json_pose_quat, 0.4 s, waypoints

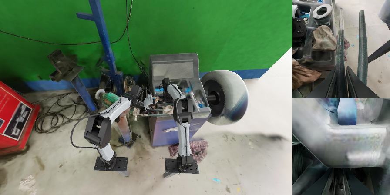R 501 -182 849, 21 -18 -96, -96 -23 -17, 16. L 314 -34 979, 2 -79 -62, -100 -4 2, 17. Camera -120 -1 1676, 62 1 -79, 3 -100 0
{"right": {"position": [0.501, -0.182, 0.849], "rotation": [0.002, 0.773, -0.618, 0.140], "gripper": 0.016}, "left": {"position": [0.314, -0.034, 0.979], "rotation": [0.309, 0.650, -0.621, 0.311], "gripper": 0.017}}

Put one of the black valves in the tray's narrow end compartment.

{"right": {"position": [0.499, -0.186, 0.866], "rotation": [0.003, 0.774, -0.618, 0.138], "gripper": 0.007}, "left": {"gripper": 0.001}}
